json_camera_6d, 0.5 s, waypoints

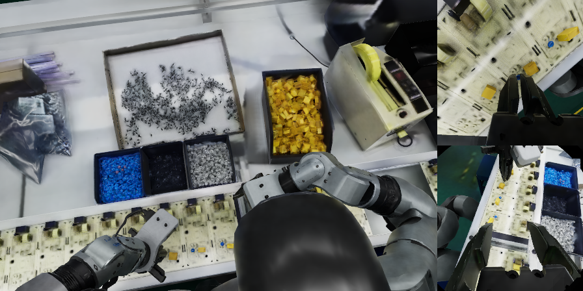R 49 125 615, -69 50 51, -37 -86 34, 49. L -123 235 678, 25 30 92, 80 47 -37, 6. Camera 798, 0 -37 -93
{"right": {"position": [0.049, 0.125, 0.615], "rotation": [-0.618, -0.048, -0.785, -0.371, -0.862, 0.344], "gripper": 0.049}, "left": {"position": [-0.123, 0.235, 0.678], "rotation": [0.548, -0.827, 0.125, 0.799, 0.473, -0.371], "gripper": 0.006}}

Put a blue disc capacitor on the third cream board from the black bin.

{"right": {"position": [0.049, 0.124, 0.615], "rotation": [-0.617, -0.048, -0.785, -0.371, -0.862, 0.344], "gripper": 0.050}, "left": {"position": [-0.125, 0.235, 0.679], "rotation": [0.551, -0.824, 0.128, 0.797, 0.476, -0.372], "gripper": 0.003}}
